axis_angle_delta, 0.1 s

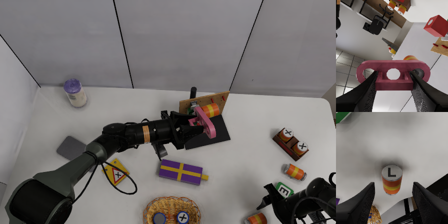R 184 -286 55, -17 35 -92, -92 -40 2, 59. L 397 -49 256, 28 -95 -15, 81 31 -49, 48. Camera 76 8 942, 46 3 -89, 5 -100 -1

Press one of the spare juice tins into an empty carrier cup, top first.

right position: 0.0 0.5 -2.7; rotation: -0.64 -0.77 0.01 1.5; gripper: 6.0
left position: 0.0 0.0 0.0; rotation: 0.56 -0.03 -0.83 0.1; gripper: 0.3
